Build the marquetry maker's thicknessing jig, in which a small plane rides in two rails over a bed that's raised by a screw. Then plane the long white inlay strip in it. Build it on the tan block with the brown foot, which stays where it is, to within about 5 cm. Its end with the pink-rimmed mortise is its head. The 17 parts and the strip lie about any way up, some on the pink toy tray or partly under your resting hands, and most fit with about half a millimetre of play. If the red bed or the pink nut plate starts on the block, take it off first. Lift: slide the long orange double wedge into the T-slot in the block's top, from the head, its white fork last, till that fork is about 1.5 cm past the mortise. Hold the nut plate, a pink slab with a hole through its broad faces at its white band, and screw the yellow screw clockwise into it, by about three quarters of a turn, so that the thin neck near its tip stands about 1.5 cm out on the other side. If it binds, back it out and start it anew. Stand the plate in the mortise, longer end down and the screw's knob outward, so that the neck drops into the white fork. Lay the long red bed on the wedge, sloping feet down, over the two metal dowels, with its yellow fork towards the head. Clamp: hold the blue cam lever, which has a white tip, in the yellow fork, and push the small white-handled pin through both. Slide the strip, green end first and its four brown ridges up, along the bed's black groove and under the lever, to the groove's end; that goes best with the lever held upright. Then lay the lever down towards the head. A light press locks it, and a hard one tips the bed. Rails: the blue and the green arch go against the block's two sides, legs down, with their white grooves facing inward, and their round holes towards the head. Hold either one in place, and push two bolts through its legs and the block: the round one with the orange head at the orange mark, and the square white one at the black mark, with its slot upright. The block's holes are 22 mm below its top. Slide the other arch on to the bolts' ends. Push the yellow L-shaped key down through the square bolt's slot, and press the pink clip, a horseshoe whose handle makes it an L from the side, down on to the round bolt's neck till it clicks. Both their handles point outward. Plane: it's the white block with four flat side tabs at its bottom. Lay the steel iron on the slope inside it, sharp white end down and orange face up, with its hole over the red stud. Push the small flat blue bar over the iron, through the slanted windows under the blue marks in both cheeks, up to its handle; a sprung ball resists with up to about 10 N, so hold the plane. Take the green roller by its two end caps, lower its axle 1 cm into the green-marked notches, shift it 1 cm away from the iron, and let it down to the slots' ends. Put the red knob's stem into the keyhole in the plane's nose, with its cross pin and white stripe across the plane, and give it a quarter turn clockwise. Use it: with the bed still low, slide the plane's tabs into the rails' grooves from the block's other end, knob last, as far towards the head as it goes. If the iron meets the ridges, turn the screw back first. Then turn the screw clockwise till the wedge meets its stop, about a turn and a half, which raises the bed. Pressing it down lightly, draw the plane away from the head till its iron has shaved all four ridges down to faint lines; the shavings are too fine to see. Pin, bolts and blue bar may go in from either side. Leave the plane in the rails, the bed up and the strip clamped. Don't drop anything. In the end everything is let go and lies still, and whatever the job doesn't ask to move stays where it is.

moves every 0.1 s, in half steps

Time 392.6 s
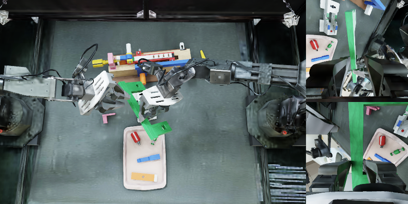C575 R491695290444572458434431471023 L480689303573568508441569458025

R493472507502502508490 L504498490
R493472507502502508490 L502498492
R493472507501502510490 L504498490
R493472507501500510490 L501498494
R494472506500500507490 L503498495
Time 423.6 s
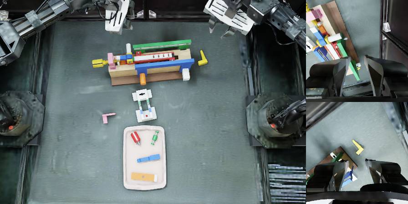C575 R552703365494600501415494553031 L479696371523597509481514403025

R478542486490528496500 L435498514503516511500
R476550485490534496500 L437502511503516511500
R474560484489540495500 L441502508503514511500
R476562483491540495500 L444504508503514511500
R479566480490540494500 L448508508501514510500
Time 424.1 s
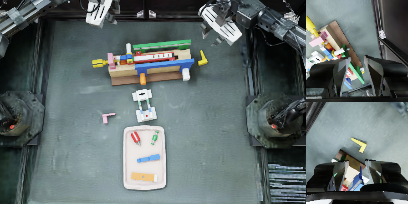C575 R547713363495600497436499577031 L468692373520597510469516406025

R479566480490540494500 L449508506501514510500
R482570480491540492500 L450510505501512510500
R483570478492540490500 L451510503501512510500
R486566477492536490500 L451512503501512510500
R490562478494532491500 L451514503500512512500
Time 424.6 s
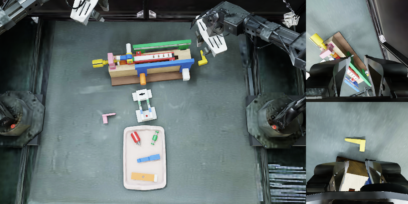C575 R543726361498600493464506593031 L459689373518598511459517410025

R494542482496518495500 L450516502498512511500
R498524487498506496500 L450514502498514511500
R500512488 L451516500498512511500
R499510490 L453518499498512511500
R501510491 L454520498498512511500
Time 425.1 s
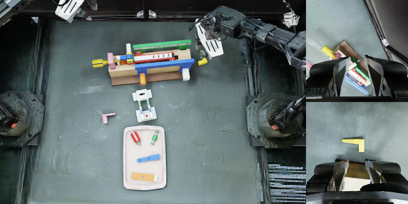C575 R543729360498600493470506595031 L449688373516598511450517415025

R501510491 L454518498501514510500
R502508492 L453520497500514512500
R502508492 L454520498498512511500
R502508492 L453522497498512511500
R501508491 L453524497498512511500
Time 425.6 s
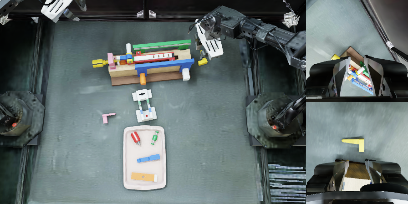C575 R543729360499600493470507595031 L440687372513598511441517421025

R502508492 L455522496498512511500
R500506493 L455524496495512511500
R501506494 L455526493495512511500
R501506494 L455526493496512510500
R500506493 L456526492496512510500
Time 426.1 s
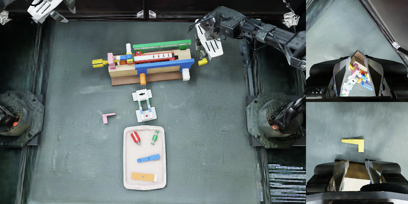C575 R543729360499600493469507595031 L432687370512599511433516428025

R500506493 L458526493496512510500
R500504496 L460528492495512511500
R500504496 L460530492495512511500
R500504496 L472528497496508510500
R500504496 L474528496496506510500
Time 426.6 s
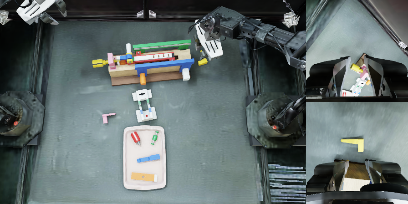C575 R543730359499600492469507595031 L425688368510599511427514434025

R500504496 L474528496495506509500
R500504496 L474528496495508509500
R502504497 L479528499495504509500
L483526497496504507500
L483528497495506509500
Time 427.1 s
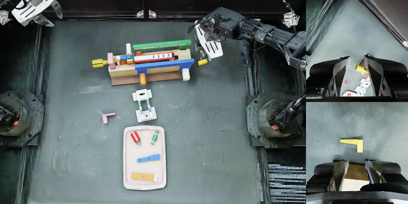C575 R543730359500600492469508595031 L422688367509599511424514437025

L480526497495506509500
L478528498495506509500
L482526498494504506500
L488526500494502506500
L493524503494500506500
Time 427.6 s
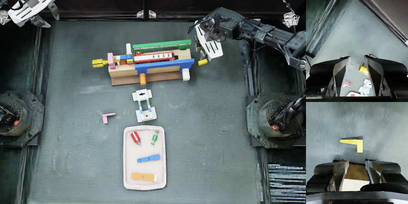C575 R543730359500600492469508595031 L419689366508599511422513439025

L496526502494500506500
L496524502494500506500
L496526502494500506500
L496526502494500506500
L496526502494500506500
L496526502494500506500
L496526502494500506500
L496522502494500506500
L498514503
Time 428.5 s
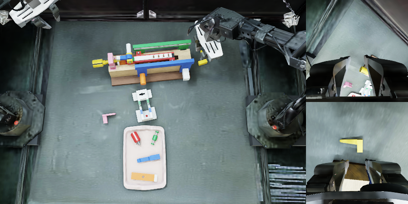C575 R543730359500600492469508595031 L419691366506599509422511439025

L497508501
L497506501
L497506501
L499504502
L499504502
L497506501
L497504501
L499504502
L497506501
L497506501
L499504502
L499504502
R504504498499500497500 L497504501
R512510496499500494500 L497504501
R516514493498500492500 L497504501
R513510494497500493500 L497504501
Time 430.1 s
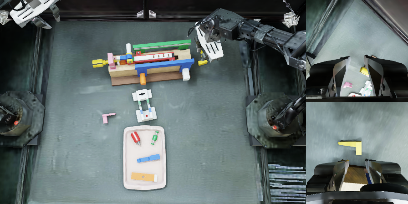C575 R544731358502600491469509595031 L419691366506599509422510439025

R507506497
R504504498 L500504500
hold
hold
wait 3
R504518498
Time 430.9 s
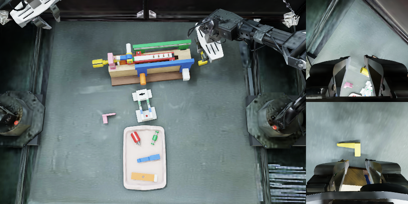C575 R545732358503599491469510595031 L419692366505600508422509439025

R502532497
R501528498
R501526498
R499528497
R499528497
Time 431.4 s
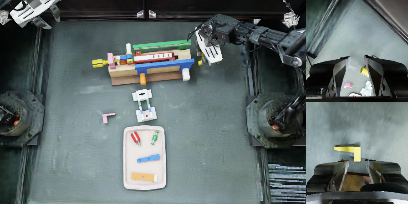C575 R546739357504599490470510595031 L419692366505600508422509439025

R499522497
R499518497
R498516499
R499518497
R499518497
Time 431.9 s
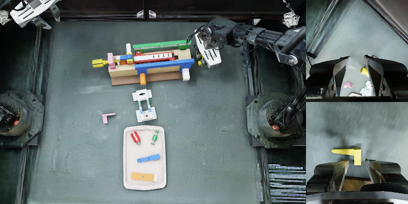C575 R546743357504599491470510595031 L419692366505600508422509439025

R499516497
R498510496
R497504498
hold
hold
hold
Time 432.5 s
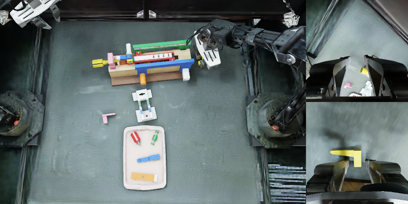C575 R546744357504599491470510595031 L419692366505600508422509439025

R498500499502498501469
R498500499502498501469
R498500499500498500483
R500500500500500500487
R500500500502500501487
R500500500502500501487
R498476499
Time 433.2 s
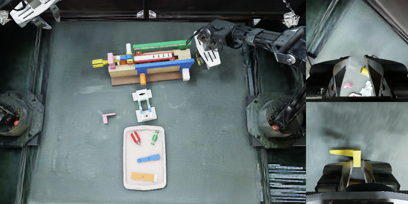C575 R546744357504599491469510595013 L419692366505600508422509439025

R498454499
R499444486491510504490
R495442478485520509490
R493448472479530515490
R493454472478536517490
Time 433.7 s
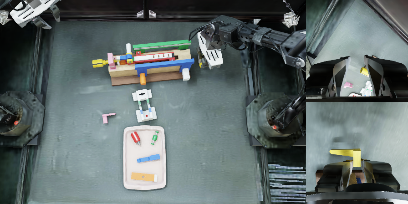C575 R546736351499598479479520596013 L419692366505600508422509439025

R496456472475538518490
R495454471477538519490
R491448473476538520490
R489446477477538521490
R488444478479538522490
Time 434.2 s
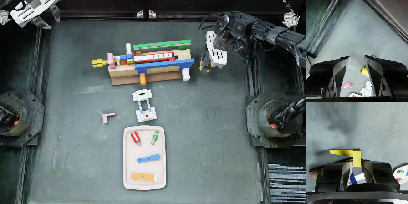C575 R544727344479591464501537593013 L419692366505600508422509439025

R485442482478538524490
R485440486479538527490
R484440488479538527490
R484438492479538527490
R482436496479536527490
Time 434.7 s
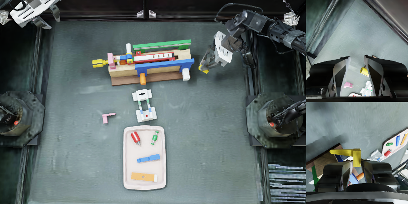C575 R540716340453578460516553584013 L419692366505600508422509439025

R481438500479536527490
R481438505479536527490
R479438511478536529490
R481440516477534530490
R479442522475534529490
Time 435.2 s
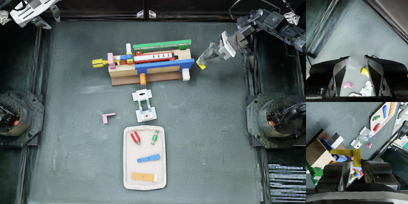C575 R536704341430560463523569569013 L419692366505600508422509439025

R480444528473532528490
R481448535473532528490
R482452541470532529490
R482462548469530528490
R482470552464528527490
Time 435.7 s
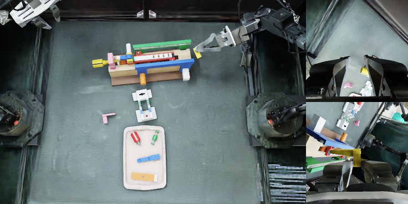C575 R532695348413538470520585549013 L419692366505600508422509439025

R481480561465526526490
R482484567464526525490
R484492572466524524490
R485498573467522522490
R486508572469520521490
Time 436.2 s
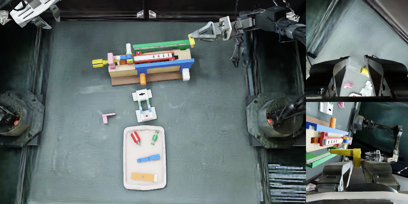C575 R528695360404517477512597523013 L419692366505600508422509439025

R487512567470518519490
R493506550480512513490
R495506542484510511490
R496508540485510509490
R497506536488510509490
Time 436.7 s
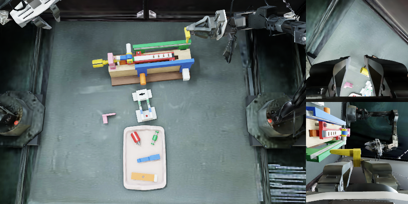C575 R525700367402507482506600508013 L419692366505600508422509439025

R499504532490508508490
R501502529490508508490
R499502528491506506490
R500502526491506506490
R501502524491506506490
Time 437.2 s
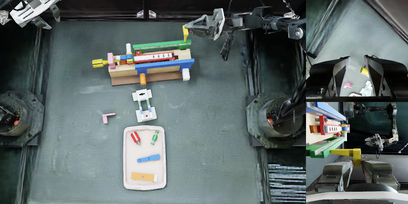C575 R524702371401503485503600502013 L419692366505600508422509439025

R501502524492506505490
R502502523492506505490
R501502517495504504490
R502500513
R503500511
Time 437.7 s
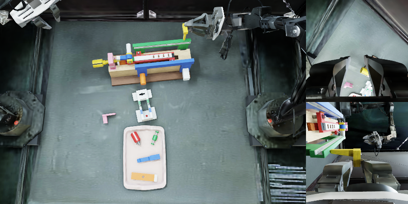C575 R524703373401500486500600498013 L419692366505600508422509439025

R503500511
R503500511
R503500511
R504500509
R504500509
R504500509
R504500509
R504500509
R504500509
R504500509
R504500509
R502500508
R503500507
R503500507
R503500507
R503500507
R503500507
R502506515
R501512522503504499490
R504528517
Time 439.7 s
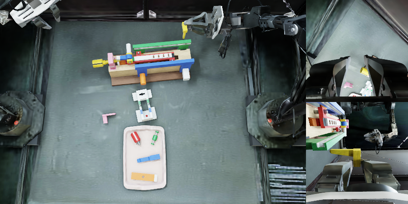C575 R524705375401501488501600498013 L419692366505600508422509439025

R503536507
R498530499
R498522496
R497510493
R498506492
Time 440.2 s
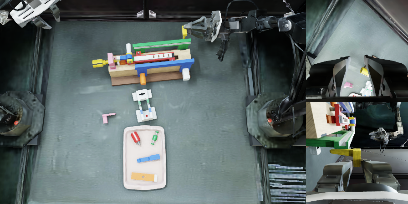C575 R525713376401502489502600499013 L419692366505600508422509439025

R497506489
R498508487
R498502487
R497502486
R497506486
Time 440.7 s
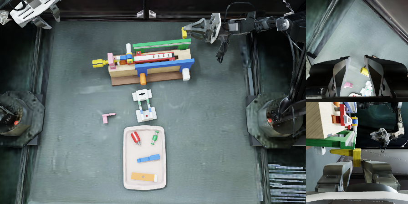C575 R525715376401501489501600500013 L419692366505600508422509439025

R497504486
R497506486
R495506485
R495506485
R497500486
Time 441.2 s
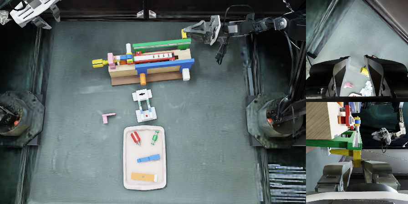C575 R525718375401501489501600500013 L419692366505600508422509439025

R497496489
R496492488
R496494488
R496494488
R496494488
R496492488
R496494488
R496492491
R496494491
R496494491
R496494491
R496494491
R496494491
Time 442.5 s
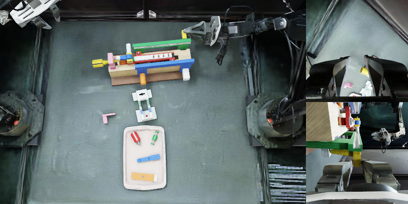C575 R525718375401501489501600499013 L419692366505600508422509439025

R495494492
R498494496
R498494499
R498494499
R498494499
R498494499
R498494499
R498494499
R500494500
R500496500
R500496500
R500496500
R500496500
R500496500
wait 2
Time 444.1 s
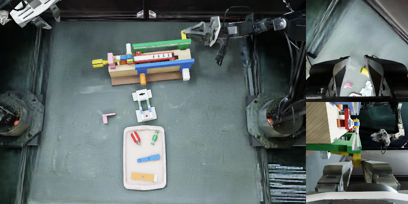C575 R525717374401500488500600499013 L419692366505600508422509439025

hold
hold
hold
R499502497
R499502494
R498502496
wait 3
R500504500
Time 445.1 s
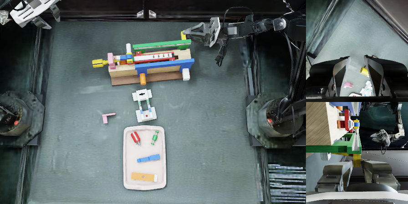C575 R525717373401500488500600499013 L419692366505600508422509439025

R500506500
R500510500
R500512500
R500514500
R500518500
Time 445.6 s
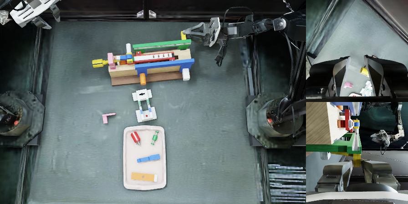C575 R525717373401500488500600501013 L419692366505600508422509439025

R501522498
R501522498
R500518500
R500514500
R500514500
R500514500
R500512500
R500512500
R500512500
R500512500
R500512500
R500512500
R500512500
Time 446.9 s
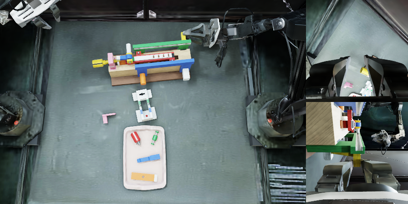C575 R525719373401500488500600500013 L419692366505600508422509439025

R500512500
R500510500
R500506500
hold
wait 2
R500508500
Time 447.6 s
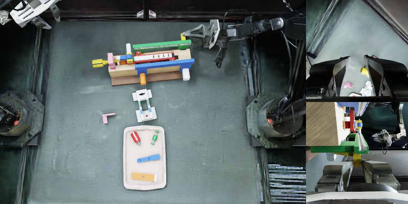C575 R525720373401500488500600499013 L419692366505600508422509439025

R499514502499500497490
R499518502500500496490
R497520501
R497520501501500494490
R498518499
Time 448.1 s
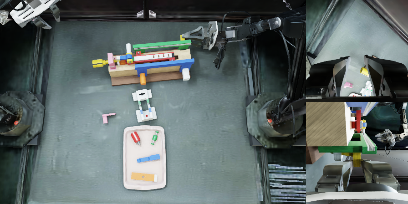C575 R525724373401502489503600499013 L419692366505600508422509439025

R500514500
R500512500
R500510500
R499510502
R499512502
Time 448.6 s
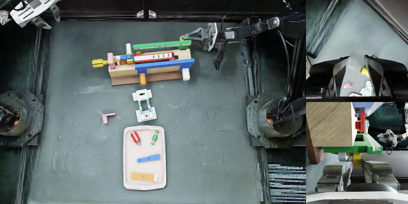C575 R525726373401503488503600499013 L419692366505600508422509439025

R500512500
R499510502
R501508503
R501506503
R501506503
R501506503
R501506503
R501506503
R501506503
R501506503
R501506503
R501506503
R501506503
R501504503
R501504503
R502502501501500498514
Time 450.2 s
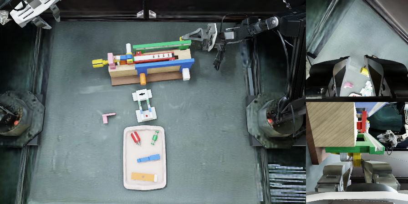C575 R525727373401503488503600499014 L419692366505600508422509439025

R502500501500500500506
R520494503
R538488503
R547472503
R549452504
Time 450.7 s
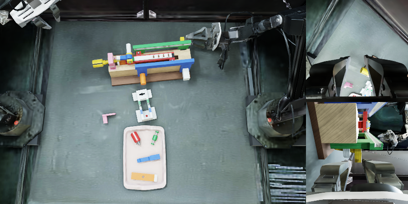C575 R530726374401504488504600499019 L419692366505600508422509439025

R536426503515498502504
R524410499528498501500
R512408491538494500500
R507416485543492498500
R502428478546488498500
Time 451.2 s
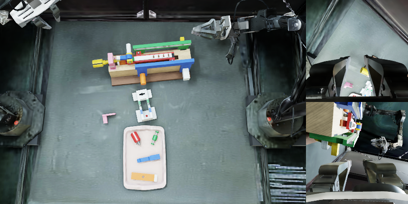C575 R533711373401508485505597523022 L419692366505600508422509439025

R497436470544486497500
R492446467544482497500
R488452462543480496500
R486458458543478496500
R485460460543476496500
